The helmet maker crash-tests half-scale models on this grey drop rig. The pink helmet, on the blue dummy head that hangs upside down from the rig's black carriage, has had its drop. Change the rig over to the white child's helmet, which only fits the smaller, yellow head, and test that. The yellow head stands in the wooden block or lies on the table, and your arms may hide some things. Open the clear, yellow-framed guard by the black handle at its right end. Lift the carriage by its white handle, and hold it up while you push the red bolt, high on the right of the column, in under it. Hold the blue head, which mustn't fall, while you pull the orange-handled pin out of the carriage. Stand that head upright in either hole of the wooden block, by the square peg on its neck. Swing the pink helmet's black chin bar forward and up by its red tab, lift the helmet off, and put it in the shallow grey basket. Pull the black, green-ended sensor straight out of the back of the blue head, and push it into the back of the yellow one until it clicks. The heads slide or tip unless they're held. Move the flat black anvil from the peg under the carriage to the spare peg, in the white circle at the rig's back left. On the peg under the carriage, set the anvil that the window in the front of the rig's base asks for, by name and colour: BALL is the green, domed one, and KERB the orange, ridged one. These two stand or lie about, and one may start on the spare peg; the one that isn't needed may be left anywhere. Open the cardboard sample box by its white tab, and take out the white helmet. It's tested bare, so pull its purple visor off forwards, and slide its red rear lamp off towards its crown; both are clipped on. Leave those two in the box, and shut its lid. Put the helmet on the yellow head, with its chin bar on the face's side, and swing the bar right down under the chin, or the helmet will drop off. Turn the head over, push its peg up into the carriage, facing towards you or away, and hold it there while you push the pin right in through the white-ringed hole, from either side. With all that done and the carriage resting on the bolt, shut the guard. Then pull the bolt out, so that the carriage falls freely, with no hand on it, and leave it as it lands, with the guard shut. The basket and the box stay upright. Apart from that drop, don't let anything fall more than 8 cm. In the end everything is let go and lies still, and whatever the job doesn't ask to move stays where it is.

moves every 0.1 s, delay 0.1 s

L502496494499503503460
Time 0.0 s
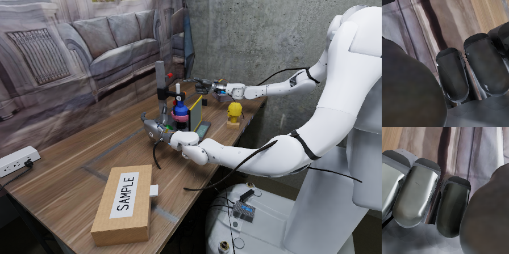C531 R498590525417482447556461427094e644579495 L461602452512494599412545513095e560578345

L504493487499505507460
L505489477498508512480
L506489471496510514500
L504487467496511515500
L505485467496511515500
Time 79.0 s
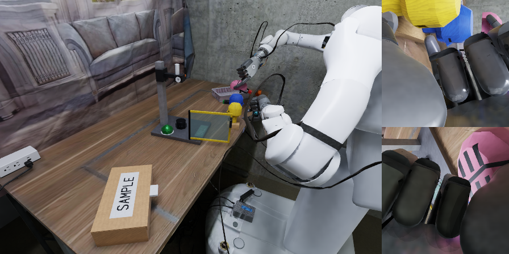C531 R567594534436569533553508584075e685539518 L565613462431543559545461581036e553560322

R502500526499508500490e501497500 L492509485502501500500
R502502531498510500490e500497501 L494505487504502499500
R504505540499512500490 L491508484504502499500
R502502525499508500490 L494507489
R500503524498508500490 L498503495
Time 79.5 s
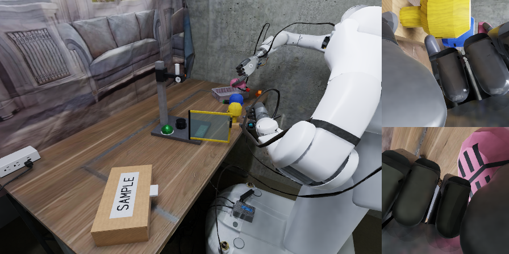C531 R569596548443571541566509575075e685539518 L561617455433540562546458578036e554556317

R499505530498509500490
R501508539498511500490 L501498500
R499503525499507500490 L502498501
R498503525499508500490 L502498501
R498505530498509500490 L502498501
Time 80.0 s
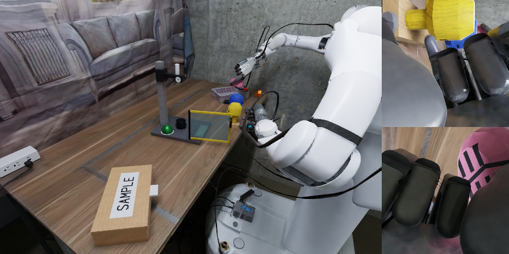C531 R569599561450573546576512564075e682540520 L561617455433540562546458578036e554556317

R500509537498511499490 L501498501
R499505524499507499490 L501498501
R498504524500507499490 L501498501e505502498
R498507530499509499490 L501498501e505502498
R499509537499511498490 L501498501
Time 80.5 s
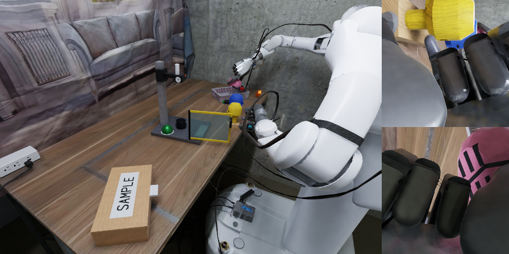C531 R570604576460576552586510551075e677541522 L560617455433540562546457578036e555556316

R498505523499507499490 L502498501
R498504523500507499490 L502498501
R499506527500508498490 L502499501
R499507528500508497490 L501499501
R497504522500506498490 L501499501
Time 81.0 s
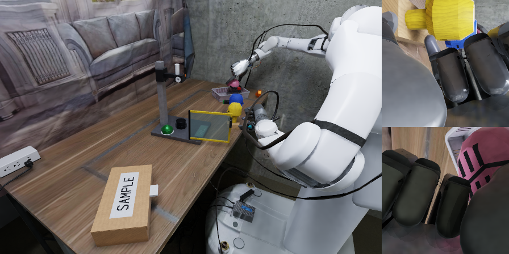C531 R571609589471578556592507538075e670542524 L561617455433540562546457578036e555556316

R497501514500504500490
R498501512500504500490
R499501512500504499490
R498501511500503499490
R497499510501502500490
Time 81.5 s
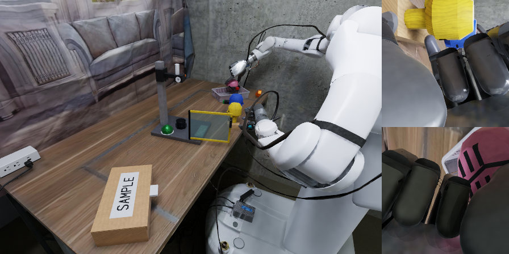C531 R572611595477579557595505532075e665543525 L561617455433540562546457578036e555556316

R498500509501502500490
R498500508500502500490
R498500508500502500490
R497499507501502500490
R497498504
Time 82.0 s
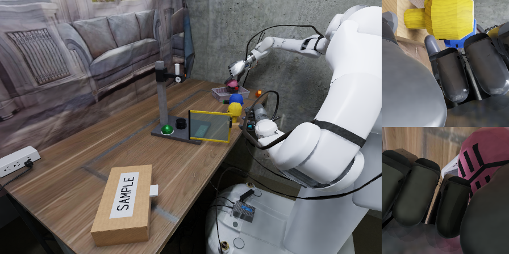C531 R572612598480579558596503528075e663543526 L561617455433540562546457578036e555556316

R498498502
R498497501
R498497501
R498497501
R498497501
R498497501
R498498501
R498498501
R499499501
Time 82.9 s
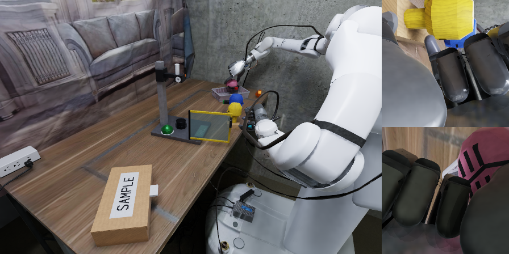C531 R571612599480579558596504528075e662544526 L561617455433540562546457578036e555556316

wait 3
R499511501
R500522501
R501520499
R501517499
R499516500
R501519498
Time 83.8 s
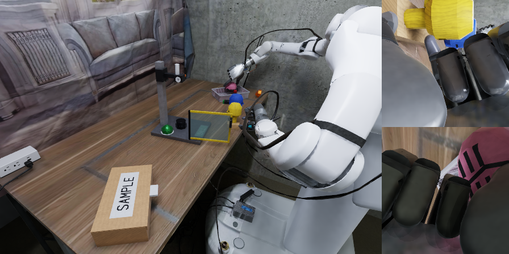C531 R570618600479578559596505528075e660546525 L561617455433540562546457578036e555556316

R504518496
R505520495498500498490
R506521495498500497490
R506522494498500497490
R507521495498500497490
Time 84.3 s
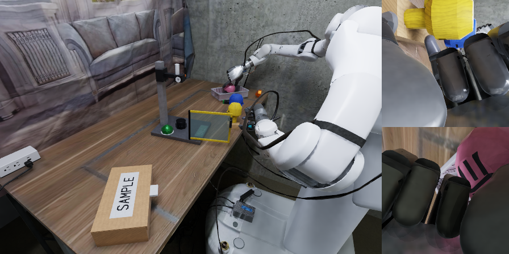C531 R569621600477577559596506528075e659547525 L561617455433540562546457578036e555556316

R508521496499500497490
R508521496499500497490
R508519496499500497490
R509519495498500496490
R509518494498500495490
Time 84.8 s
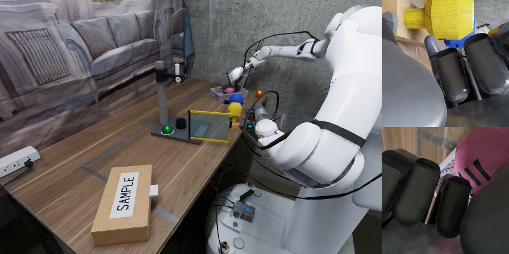C531 R569622601476577559595508529075e658548525 L561617455433540562546457578037e555556316

R509518494498501495490
R510518494498501496490
R510518494499500496490
R510518493499500496490
R510518493498500496490
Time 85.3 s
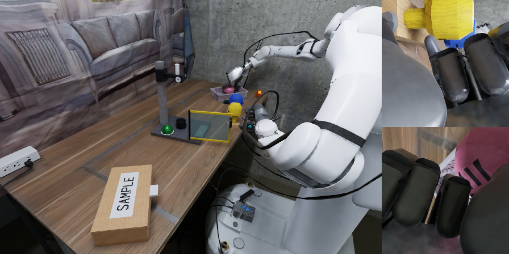C531 R568622601476577559595507529075e657548525 L561617455433540562546457578037e555556316

R510518493498500496490
R510518494498500496490
R510518494498500496490
R510518493498501496490
R510518493498501495490
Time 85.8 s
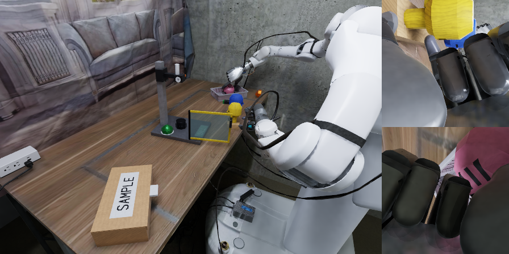C531 R568622601476577559595508529075e657548525 L561617455433540562546457578037e555556316

R510518493498500495490
R500500500500500500490
hold
R501502499
R501502499
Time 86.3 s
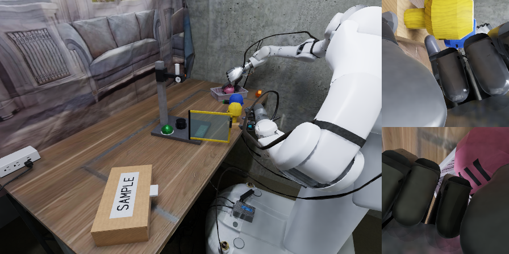C531 R568622601476577559596507529075e658548525 L561617455433540562546457578037e555556316

R501503499
R503497496499503499490
R505491493498506499490
R506492493495511500490
R507496498494515500490
R506500497493517500490
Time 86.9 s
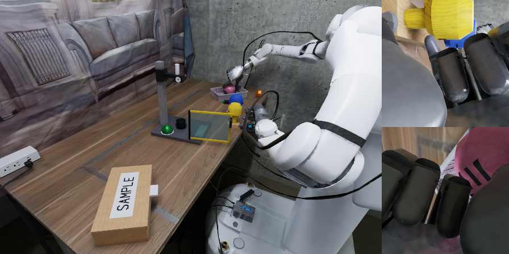C531 R571621599486581557599507513075e661551522 L561617455433540562546457578037e555556316

R506500497493518500490
R505499498493518501490
R506498499494517501490
R506498499494517500490
R505498498493518500490
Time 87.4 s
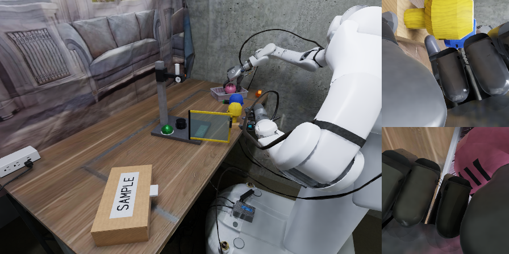C531 R574622598504587548598506480075e662559517 L561617455433540562546457577037e555556316

R504498498493518501490e498513490
R504497499494518501490e498512490
R506500499494517500490
R505502497493517500490
R503504499496512501490
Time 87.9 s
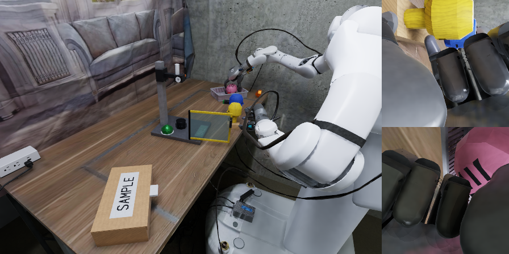C531 R577623596518593533586501450075e659566512 L561617455433540562546457577037e555556316

R499504501498506501490
R500507500499503500490
R500507500
R499507498
R500508499
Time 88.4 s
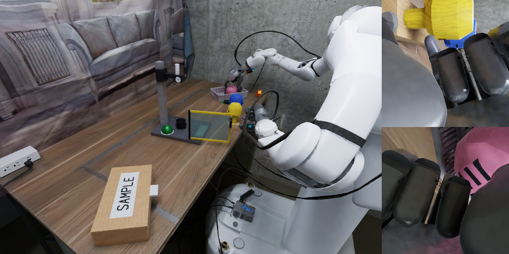C531 R577625597519593531583501444075e658568510 L561617455433540562546457577037e555556316

R500509499
R500509498
R500506498
R500504498
R500502499
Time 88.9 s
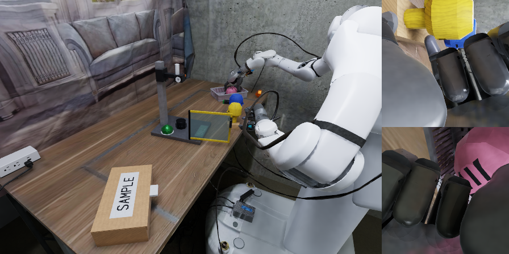C531 R577628597519593530583501444075e657569509 L561617455433540562546457577037e555556316

R500502499
R500502499
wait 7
R500500500500500500523
R500500500500500500523
R500500500500500500520
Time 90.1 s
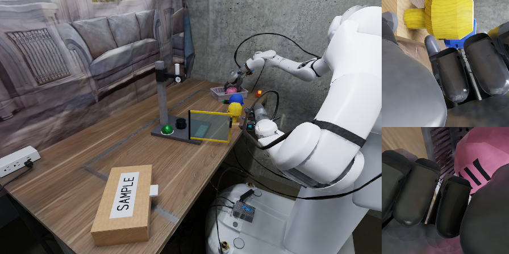C531 R577628596519593530583501444089e657569509 L561617455433540562546457577037e555556316

hold
hold
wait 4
R497486495
R495473491
R491465476502497502500
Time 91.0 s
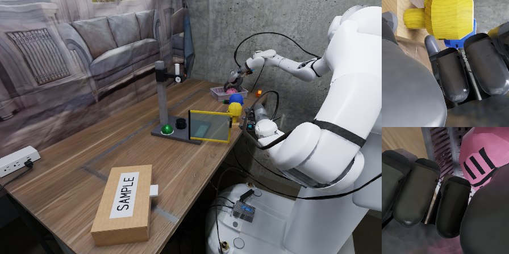C531 R576624594520593530583500444092e659570508 L561617455433540562546457577037e555556316

R493465462503494503500
R496476458503493502500
R499484463504494502500
R500488465504494502500
R500492476502496501500e517502490
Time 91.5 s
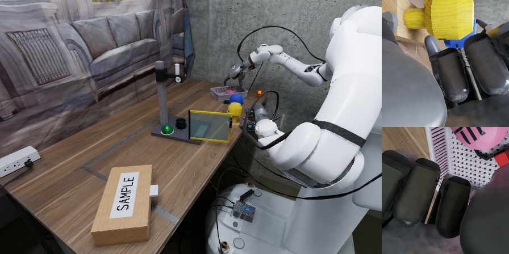C531 R573612576513592536588506453092e665574501 L561617455433540562546457577037e555556316

R500492476502496501500e516501491
R500491470503496501500
R498490462503494501500
R499493475502496501500
R499493476502497501500
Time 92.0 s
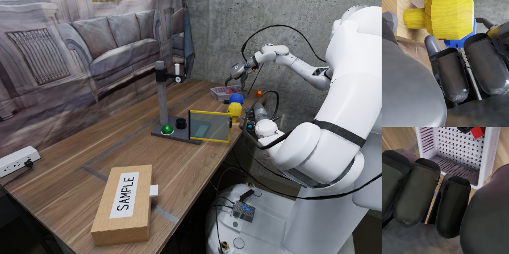C531 R572608562508591541591510460092e672577494 L561617455433540562546457577037e555556316

R499492470503497501500
R497490463503495501500
R498494474502496500500
R498495474502497500500
R498494468502497500500
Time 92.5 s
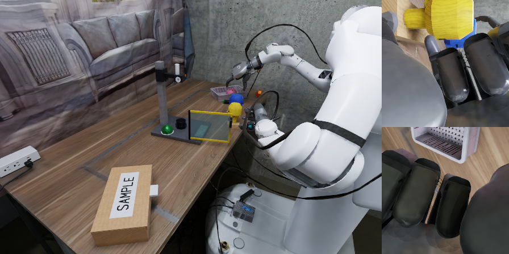C531 R572605550505589545593512465092e676578488 L561617455433540562546457577037e555556316

R496493460502495501500e513501486
R497495473502497501500e511499492
R498496473502497500500
R497495468503497500500
R495493460503496500500
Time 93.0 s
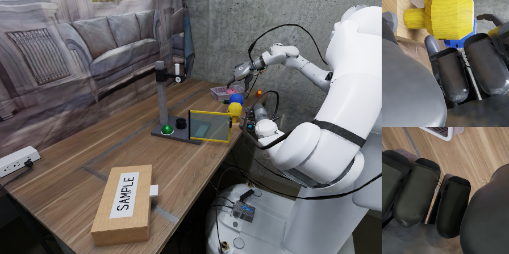C531 R570602535502587549595514471092e680579482 L561617455433540562546457577037e555556316

R496496471501497500500
R496496471501497500500
R497496468502497499500
R495495459502496500500
R496496471501497500500
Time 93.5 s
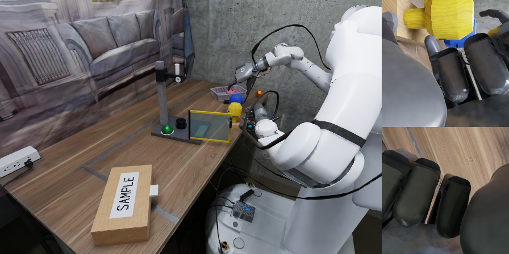C531 R568600519501585553596514476092e681580476 L561617455433540562546457577037e555556316

R496498470501497500500
R496497467502498499500
R494497457502497499500
R495497469501497500500e500501495
R495498468500497500500e499501495
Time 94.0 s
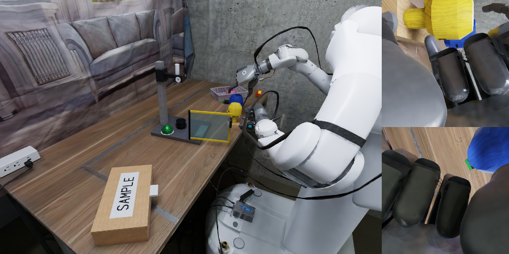C531 R566598505499583555597514479092e681582471 L561617455433540562546457577037e555556316

R496499467502498498500
R494499457501496498500
R494498468500497500500
R494497470501497500500
R495498469
